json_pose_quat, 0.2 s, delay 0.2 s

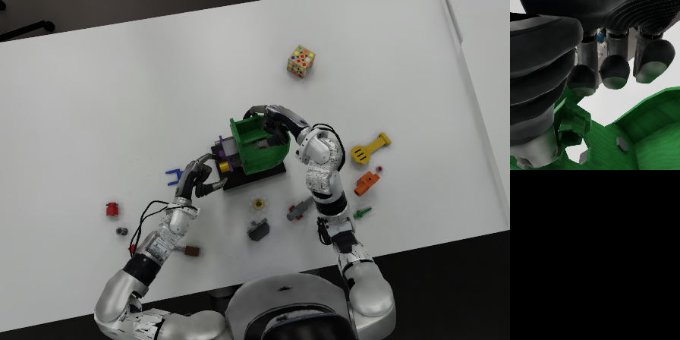R 373 2 217, -8 84 -54, -99 -10 -2, 49, tips -11 -71 135, -12 -133 134, 2 -77 89, 16 -82 84, 33 -86 75. L 329 86 119, 14 -93 -34, 99 13 5, 41, tips -7 71 135, -8 124 134, 3 80 84, 18 83 80, 32 84 73. Camera 136 38 864, 24 -4 -97, -17 -99 0
{"right": {"position": [0.373, 0.002, 0.217], "rotation": [0.327, -0.654, 0.585, 0.350], "gripper": 0.049, "thumb": [-0.011, -0.071, 0.135], "index": [-0.012, -0.133, 0.134], "middle": [0.002, -0.077, 0.089], "ring": [0.016, -0.082, 0.084], "little": [0.033, -0.086, 0.075]}, "left": {"position": [0.329, 0.086, 0.119], "rotation": [0.448, 0.549, 0.605, -0.362], "gripper": 0.041, "thumb": [-0.007, 0.071, 0.135], "index": [-0.008, 0.124, 0.134], "middle": [0.003, 0.080, 0.084], "ring": [0.018, 0.083, 0.080], "little": [0.032, 0.084, 0.073]}}

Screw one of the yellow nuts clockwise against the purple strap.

{"right": {"rotation": [0.328, -0.654, 0.586, 0.350], "gripper": 0.035, "thumb": [-0.011, -0.070, 0.135]}, "left": {"position": [0.330, 0.086, 0.122], "rotation": [0.354, 0.477, 0.663, -0.455], "gripper": 0.046}}
